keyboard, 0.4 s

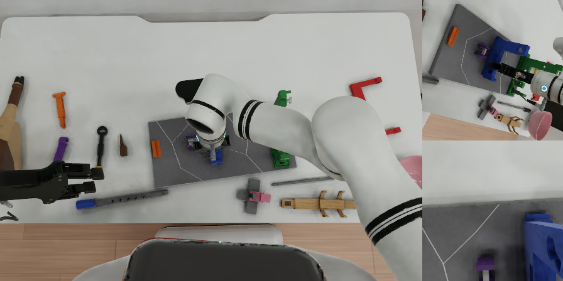R -13 810 160, 0 100 0, 99 0 13, 17. L -209 533 51, 76 64 12, 54 -72 44, 37. Camera 861, -2 98 22, 100 2 0

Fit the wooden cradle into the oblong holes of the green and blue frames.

R> d1 r1 z11 L> x1
